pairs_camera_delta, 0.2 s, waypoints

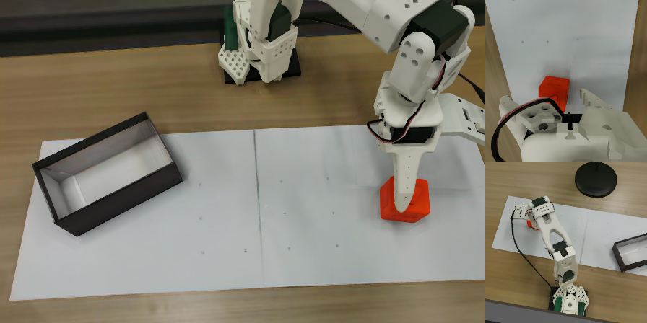R 155 -4 382, 10 52 85, 4 -85 52, 73. Camera 435, -3 -41 -91

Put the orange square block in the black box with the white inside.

position x=+41 y=+17 z=+13 rotation rx=+3.4 ry=+1.9 rz=+6.5 grip=-1
